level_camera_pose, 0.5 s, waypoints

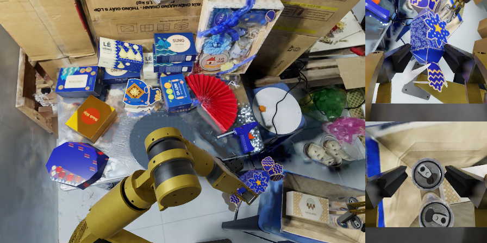R 746 861 -40, -17 88 -44, -93 0 36, 70. L 255 645 67, 64 76 -10, 47 -50 -73, 55. Camera 850, 11 92 37, 99 -12 0
R686715240483588456407500536070 L564661267564576490547450427055

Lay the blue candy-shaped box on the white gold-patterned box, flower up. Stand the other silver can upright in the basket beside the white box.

R679695243480587456409499541070 L564661266564576489547450427048
